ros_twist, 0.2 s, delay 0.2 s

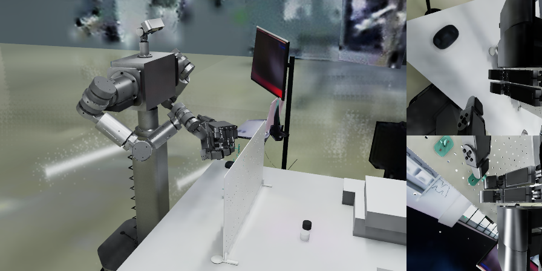R 443 -2 327, 97 20 10, 21 -97 -11, 11, tips -110 -57 137, -102 -70 133, -76 -84 132, -51 -80 43, -35 -101 42. L 258 317 172, -1 -22 -98, 100 -2 -1, 41, tips -108 56 142, -117 98 141, -94 115 142, -46 83 42, -29 104 40. Camera 898 -1679 1015, -32 88 -34, 94 34 0

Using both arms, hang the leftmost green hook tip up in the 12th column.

right_twist: {linear: {x: 0.013, y: -0.002, z: -0.001}, angular: {x: -0.04, y: -0.03, z: 0.01}}
right_gripper: {position: 0.010}
right_thumb: {thumb_x: 0.000, thumb_y: 0.000, thumb_z: 0.000}
right_index: {index_x: 0.000, index_y: 0.000, index_z: 0.000}
right_middle: {middle_x: 0.000, middle_y: 0.000, middle_z: 0.000}
right_ring: {ring_x: 0.000, ring_y: 0.000, ring_z: 0.000}
right_little: {little_x: 0.000, little_y: 0.000, little_z: 0.000}
left_twist: {linear: {x: 0.000, y: 0.000, z: 0.000}, angular: {x: 0.00, y: 0.00, z: 0.00}}
left_gripper: {position: 0.040}
left_thumb: {thumb_x: 0.000, thumb_y: 0.000, thumb_z: 0.000}
left_index: {index_x: 0.000, index_y: 0.000, index_z: 0.000}
left_middle: {middle_x: 0.000, middle_y: 0.000, middle_z: 0.000}
left_ring: {ring_x: 0.000, ring_y: 0.000, ring_z: 0.000}
left_little: {little_x: 0.000, little_y: 0.000, little_z: 0.000}
